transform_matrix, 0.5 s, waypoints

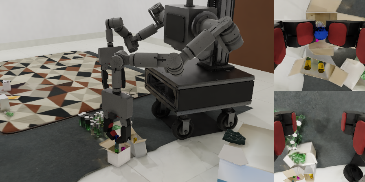R 389 -320 222, -2 22 -98, -100 -7 0, 106. L 548 284 129, 0 -5 -100, 45 -89 5, 2. Camera 941 1679 947, -32 -88 -34, -94 34 0
right matrix: 0.072 -0.997 -0.015 0.389 -0.973 -0.074 0.218 -0.320 -0.219 -0.001 -0.976 0.222; gripper: 0.106
left matrix: 0.895 0.447 0.001 0.548 0.446 -0.893 -0.051 0.284 -0.022 0.046 -0.999 0.129; gripper: 0.002

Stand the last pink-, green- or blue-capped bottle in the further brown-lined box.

right matrix: 0.072 -0.997 -0.016 0.389 -0.973 -0.074 0.218 -0.319 -0.219 -0.001 -0.976 0.222
left matrix: 0.890 0.456 -0.007 0.550 0.455 -0.890 -0.034 0.284 -0.022 0.027 -0.999 0.102; gripper: 0.000
